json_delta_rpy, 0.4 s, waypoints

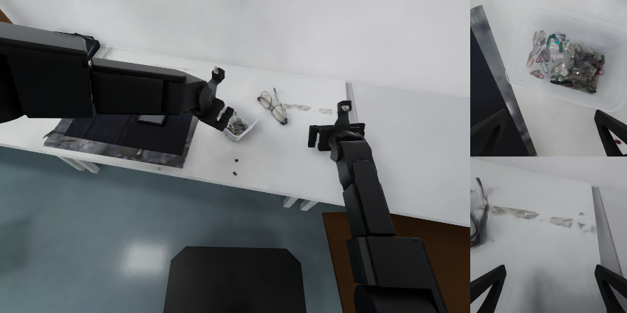R 601 -266 58, 82 -8 -56, -1 -99 14, 99. L 607 95 88, 30 -16 -94, -47 -88 0, 99. Base. Camera 217 25 580, 47 -1 -88, 2 -100 2

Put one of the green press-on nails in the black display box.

{"left": {"position": {"x": 0.0, "y": -0.2, "z": 0.0}, "rotation": {"roll": -0.1, "pitch": 0.0, "yaw": -0.1}}, "base": {"forward": 16.7, "left": -11.6, "turn_left": 0.0}}
